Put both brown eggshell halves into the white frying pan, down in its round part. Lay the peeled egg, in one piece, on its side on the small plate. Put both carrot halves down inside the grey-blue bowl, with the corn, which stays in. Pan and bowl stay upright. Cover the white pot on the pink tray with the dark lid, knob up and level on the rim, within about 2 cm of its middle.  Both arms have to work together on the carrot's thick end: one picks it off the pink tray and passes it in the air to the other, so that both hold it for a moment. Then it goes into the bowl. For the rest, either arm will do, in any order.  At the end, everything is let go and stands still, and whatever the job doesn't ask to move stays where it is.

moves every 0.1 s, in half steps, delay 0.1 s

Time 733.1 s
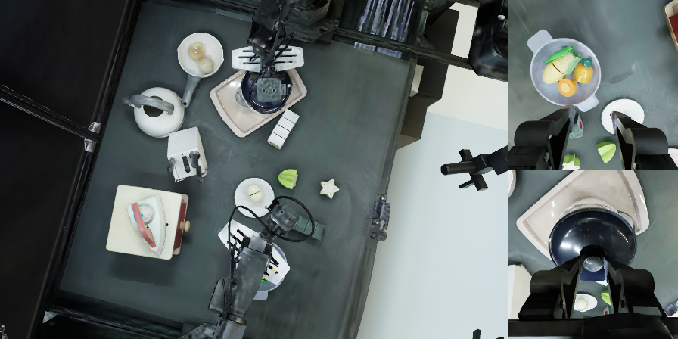C585 R506745322501597475600499503025 L497737226500600500423500564041

R496532499
R496536499
R498522499500502500518
R498510500500502500518
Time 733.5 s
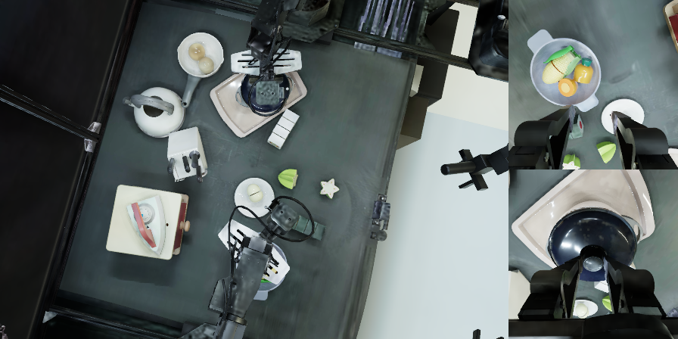C585 R505750321501597475600499503026 L497737226500600500423500564041

R500504502500502500515
hold
hold
hold
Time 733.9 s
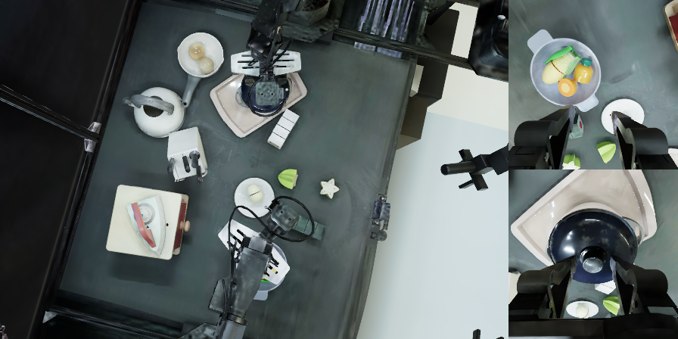C585 R505751322501597475600500503042 L497737226500600500423500564041

hold
R500472500
R502444500
R521414487
R541400474
